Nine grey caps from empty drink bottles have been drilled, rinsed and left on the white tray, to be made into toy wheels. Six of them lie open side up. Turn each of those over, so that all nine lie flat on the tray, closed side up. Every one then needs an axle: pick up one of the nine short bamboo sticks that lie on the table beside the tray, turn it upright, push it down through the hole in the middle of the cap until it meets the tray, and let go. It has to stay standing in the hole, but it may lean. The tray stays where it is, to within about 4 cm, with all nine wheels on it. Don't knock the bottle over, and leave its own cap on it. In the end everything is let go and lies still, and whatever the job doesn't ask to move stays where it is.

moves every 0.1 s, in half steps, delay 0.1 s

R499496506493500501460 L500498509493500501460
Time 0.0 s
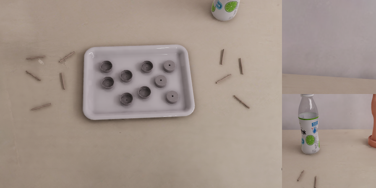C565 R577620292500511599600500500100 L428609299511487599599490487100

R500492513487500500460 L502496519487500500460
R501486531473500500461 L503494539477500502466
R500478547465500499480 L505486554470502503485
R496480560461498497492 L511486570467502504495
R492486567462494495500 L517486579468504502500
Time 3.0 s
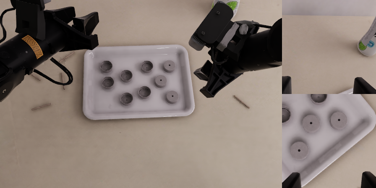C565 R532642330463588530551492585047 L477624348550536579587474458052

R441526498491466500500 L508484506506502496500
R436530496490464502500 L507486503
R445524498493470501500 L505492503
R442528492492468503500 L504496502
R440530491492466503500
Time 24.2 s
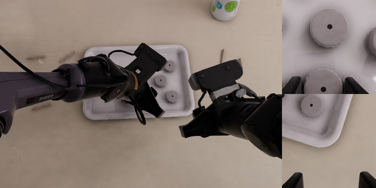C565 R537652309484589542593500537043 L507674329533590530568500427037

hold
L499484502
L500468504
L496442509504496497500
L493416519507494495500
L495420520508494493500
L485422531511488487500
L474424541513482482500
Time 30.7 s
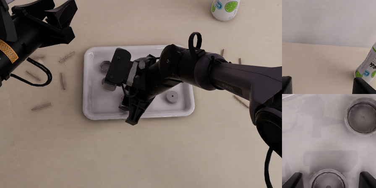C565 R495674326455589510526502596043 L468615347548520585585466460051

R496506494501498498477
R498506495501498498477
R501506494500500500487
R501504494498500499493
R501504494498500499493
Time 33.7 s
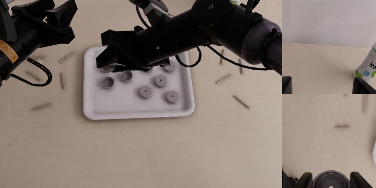C565 R485630323422563501562576517029 L468615347548519586585466460051

R498394504469522532490 L510468452514512480500
R499392502469520532490 L515462432517516475500
R500394500470518530490 L517460419518520471500
R503396499471516528490 L516460417516520470500
R504410500480512524490 L514470434514518476500
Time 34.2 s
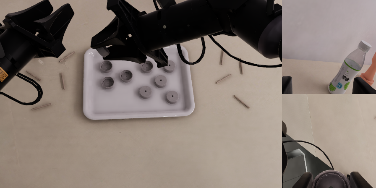C565 R483615323413549500548587486029 L469605335557500582574458448051

R505412498480510524490 L513474431511518477500
R506408496479510525490 L515476423511522477500
R506414496482508524490 L512480428510520478500
R510408494480508524490 L515478427510522478500
R510408494480506524490 L516478430510522480500
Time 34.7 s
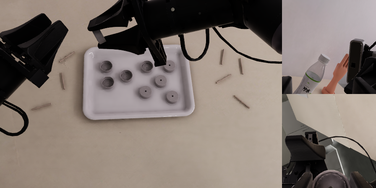C565 R483604322407538500536587467029 L471598322564482575561451437051

R511410492482506523490 L515478432510522480500
R509428495491504518490 L514490453506516487500
R489428477490500517490 L529470467510516485500
R468422456486496520490 L547446476516518481500
R472430460490496517490 L538454485512514484500
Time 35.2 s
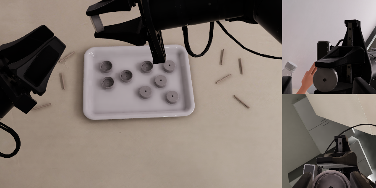C565 R482595320404529499526585454029 L475591313569468565546450427051

R483442472497498512490 L521474497508506493500
R496456489503500508490 L509496500
R504462500505502507490 L508504502
R504464500508500506490 L508506502
R504464500508500506490 L507506503
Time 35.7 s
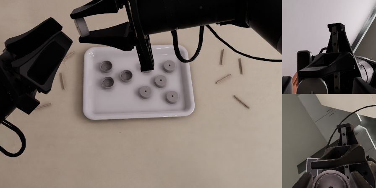C565 R478591315403526495525584451029 L477587312569463562542451424051

R504470502506502505490 L505506503
R504480502 L504504502
R504492502
R503498504
hold
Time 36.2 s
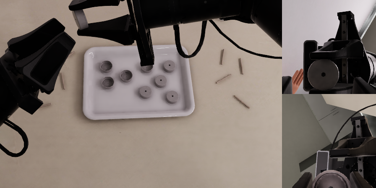C565 R479587315403524497522585453029 L478588312570463562542451424051

hold
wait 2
L511494510500500500496
L524488518
L527486522498500499493
L525490523498500499495
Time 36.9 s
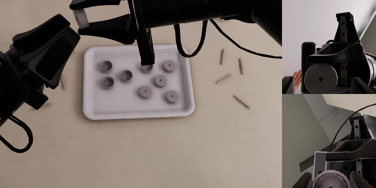C565 R479587316403523497522585453029 L481586314570463561541451423046

L516494517
L510498511
L505500504
hold
hold
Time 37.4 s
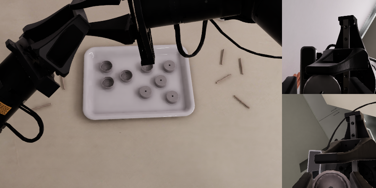C565 R479587316403523497522585453029 L483585317569463561541450423044

hold
L502502501499500502477
L500502500499500502477
L500502500500500500488
L500500500500500500493
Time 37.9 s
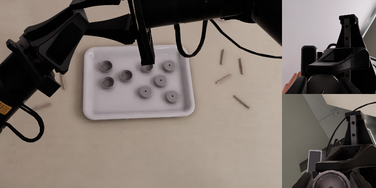C565 R479587316403523497522585453029 L483585317570463562541450424029

L500500500500500500493
L500500500500500500493
R500500500500500500516
R500500500500500500516
R500500500500500500511
hold
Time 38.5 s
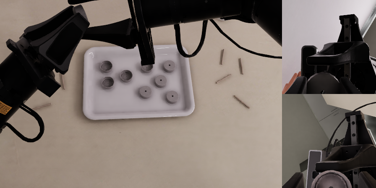C565 R479587316403523497522585453043 L483585317570463562541450424029

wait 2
R514504513
R529506527501504498500
R542528538507508490500 L490510493499500502490
R545552539511508481500 L479522488496498505490
R537558529512506479500 L476524484496498505490
